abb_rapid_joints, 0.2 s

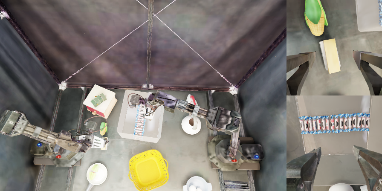R joints -24 21 -14 5 69 -18, 192 4 171, 2 24 -97, 99 -13 -1, 59. L joints -14 -32 65 38 49 -117, 44 263 86, 36 -32 -87, -21 -94 26, 62. Camera -220 12 1243, 43 1 -90, 2 -100 0
T_ROB_R: MoveAbsJ [-23.9,21.0,-13.6,5.3,68.6,-18.1], vmax, fine, tool0;
T_ROB_R: g_MoveTo 59.1;
T_ROB_L: MoveAbsJ [-13.5,-31.7,65.3,37.8,49.4,-116.5], vmax, fine, tool0;
T_ROB_L: g_MoveTo 62.3;

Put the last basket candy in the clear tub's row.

T_ROB_R: MoveAbsJ [-23.9,19.7,-13.5,5.2,68.5,-18.2], vmax, fine, tool0;
T_ROB_R: g_MoveTo 62.4;
